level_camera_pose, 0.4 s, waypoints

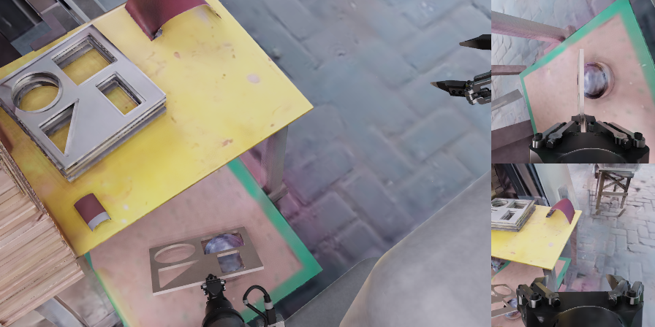R 300 792 550, -65 60 46, 59 2 80, 88. L -64 1171 336, -16 74 66, 17 68 -72, 6. Camera 1335, 0 90 44, 100 0 0
R575698388435560546559502580088 L484793334484574566517568428006

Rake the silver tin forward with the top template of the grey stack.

L486787330485575565518567428000
